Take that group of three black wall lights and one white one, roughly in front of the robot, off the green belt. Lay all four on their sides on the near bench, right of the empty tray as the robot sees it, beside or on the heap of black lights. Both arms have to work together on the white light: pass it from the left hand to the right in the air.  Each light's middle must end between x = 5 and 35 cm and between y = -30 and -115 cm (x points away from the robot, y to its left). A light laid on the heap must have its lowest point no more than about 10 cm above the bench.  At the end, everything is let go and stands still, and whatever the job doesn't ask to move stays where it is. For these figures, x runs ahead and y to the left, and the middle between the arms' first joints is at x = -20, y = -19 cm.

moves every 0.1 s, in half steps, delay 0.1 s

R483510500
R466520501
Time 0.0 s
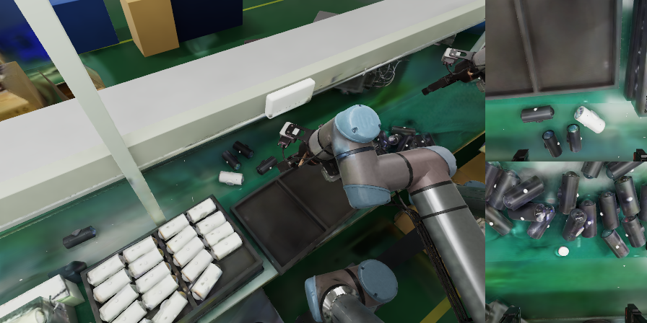C552 R679654455474587541414499449088 L539657370476589539414498450087

R435538499502496501500
R411554500
R376574500503494502500
R350588500503492502500
R327602498503492502500
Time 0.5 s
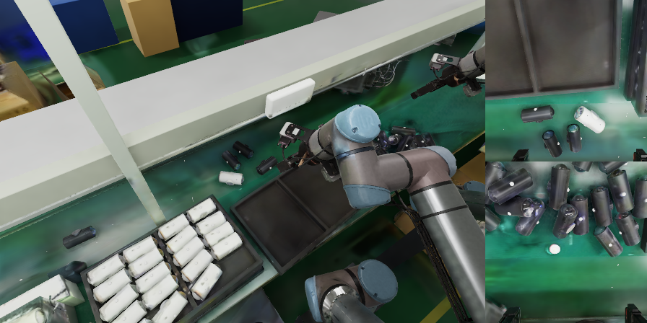C552 R669660455473587542415499448088 L539657370476589539414498450087

R309612496503490502500
R298618495505490503500
R293622495506490502500
R289624494506490502500
R289624494505490503500
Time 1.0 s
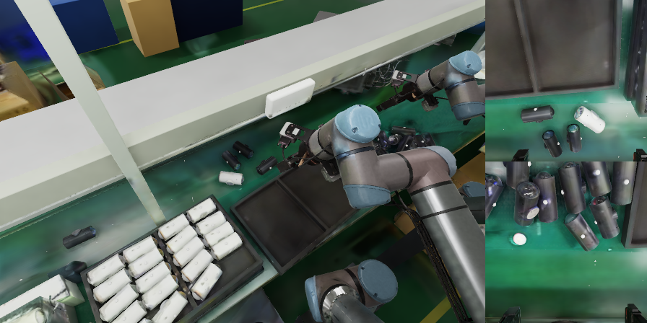C552 R638678456470585542418499443088 L539657370476589539414498450087

R287624493505490503500
R287624493505490503500
R287624493505490503500
R286620494507490505500
R286618494507490505500
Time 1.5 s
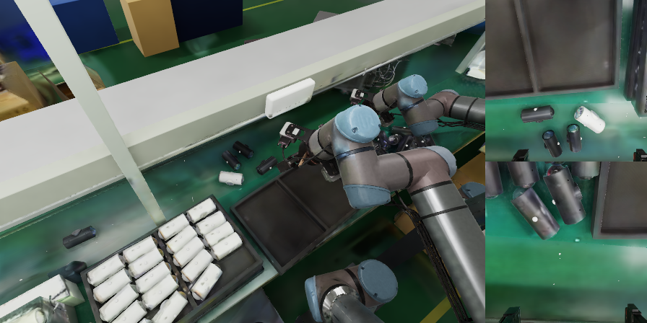C552 R610694455467584543420499439088 L539657370476589539414498450087

R285618496507490505500
R285616496507490505500
R284616498507490505500
R284614498507488505500
R283612499505488503500
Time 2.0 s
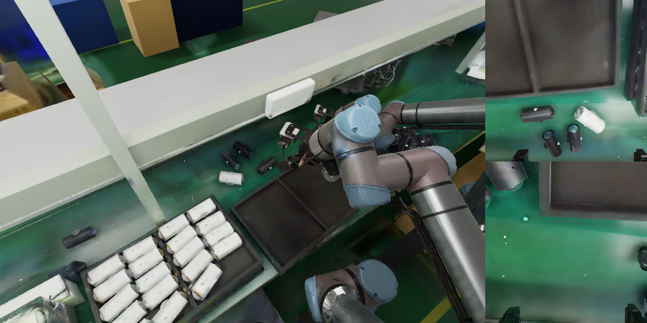C552 R578712455463582544424500435088 L539657370476589539414498450087

R280608500505488503500
R279604502503488502500
R276592502500488500500
R273584503498488499500
R285568503495488494500
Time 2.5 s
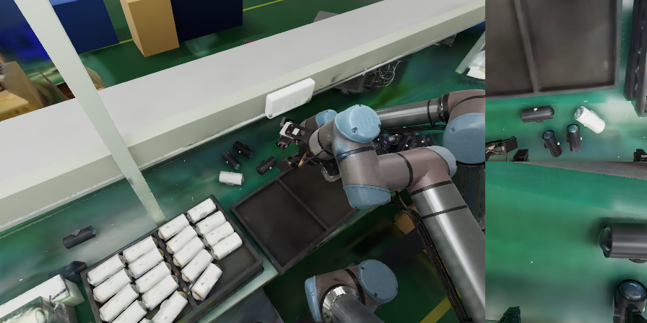C552 R545727456459581543428500431088 L539657370476589539414498450087

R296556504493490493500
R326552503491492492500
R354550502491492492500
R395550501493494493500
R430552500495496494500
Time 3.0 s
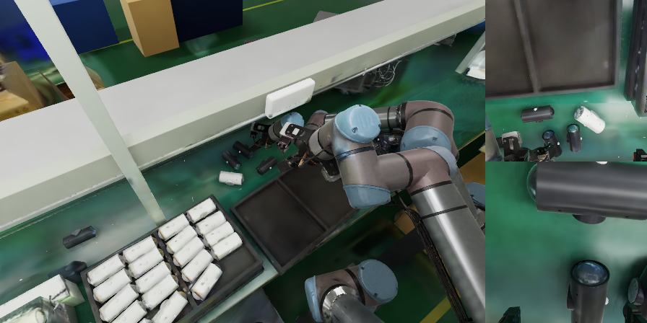C552 R514736457460584537432500427088 L539657370476589539414498450087

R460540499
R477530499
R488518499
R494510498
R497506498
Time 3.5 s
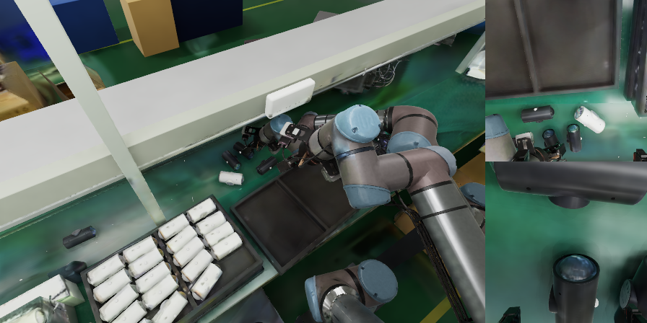C552 R509741457461585536433500426088 L539657370476589539414498450087

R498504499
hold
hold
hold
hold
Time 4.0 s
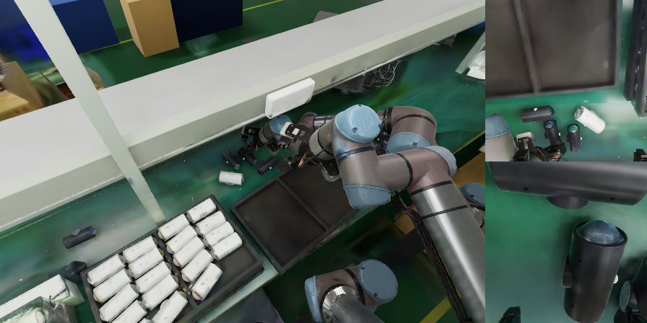C552 R509742457461585536433500426088 L539657370476589539414498450087

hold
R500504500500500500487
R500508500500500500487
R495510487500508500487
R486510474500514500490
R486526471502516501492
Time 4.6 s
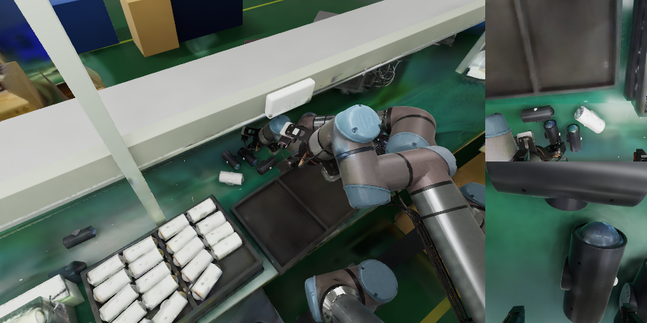C552 R509742456461585536432500427078 L539657370476589539414498450087

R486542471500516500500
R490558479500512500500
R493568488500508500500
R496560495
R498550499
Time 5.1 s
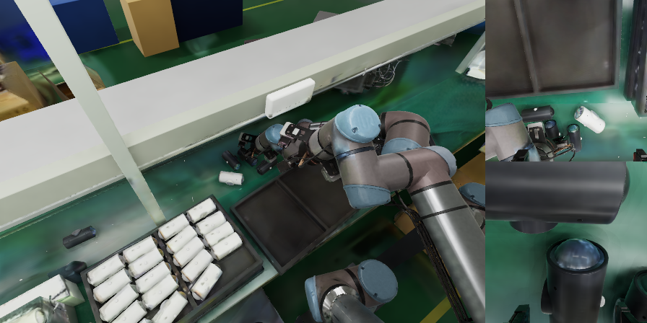C552 R507750452464585538427500432075 L539657370476589539414498450087

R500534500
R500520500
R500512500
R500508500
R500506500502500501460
